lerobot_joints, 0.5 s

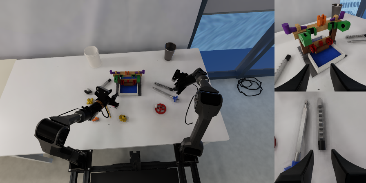R joints -12 117 -76 34 54 -95, 411 -303 60, 21 40 -89, 87 -50 -2, 33. L joints -24 91 -30 17 -33 -10, 353 104 126, 75 -49 -44, -55 -83 -2, 40. Camera -124 -39 979, 49 0 -87, -5 -100 -3
{"right_j1.pos": -12.1, "right_j2.pos": 116.7, "right_j3.pos": -76.0, "right_j4.pos": 34.1, "right_j5.pos": 54.0, "right_j6.pos": -95.0, "right_grip.pos": 33, "left_j1.pos": -24.3, "left_j2.pos": 91.3, "left_j3.pos": -29.9, "left_j4.pos": 16.6, "left_j5.pos": -32.8, "left_j6.pos": -9.7, "left_grip.pos": 40}

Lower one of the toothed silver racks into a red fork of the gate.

{"right_j1.pos": -10.2, "right_j2.pos": 119.4, "right_j3.pos": -74.7, "right_j4.pos": 36.3, "right_j5.pos": 49.6, "right_j6.pos": -96.4, "right_grip.pos": 34, "left_j1.pos": -24.3, "left_j2.pos": 91.3, "left_j3.pos": -29.9, "left_j4.pos": 16.6, "left_j5.pos": -32.6, "left_j6.pos": -9.7, "left_grip.pos": 40}
